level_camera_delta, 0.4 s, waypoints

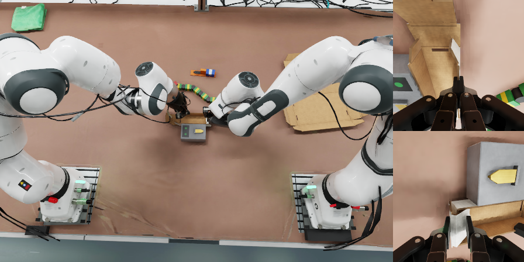R 59 1061 452, -31 95 0, -95 -31 3, 24. L -50 1055 481, 37 93 -4, 4 3 100, 3. Camera 1094, -1 94 35, 100 1 0

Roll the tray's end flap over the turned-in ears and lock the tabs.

R497507501499499470499 L495509496499501501497
